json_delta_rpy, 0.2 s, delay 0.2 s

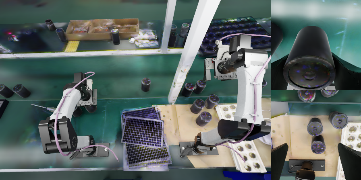R 274 -347 311, 49 0 -87, 2 -100 1, 87. L 247 331 95, 29 3 -96, 5 -100 -2, 65. Camera -154 38 892, 54 1 -84, -1 -100 -2

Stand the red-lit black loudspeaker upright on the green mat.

{"left": {"position": {"x": 1.0, "y": -1.0, "z": -13.3}, "rotation": {"roll": 0.2, "pitch": 0.0, "yaw": -0.2}, "grip": 0.27}}
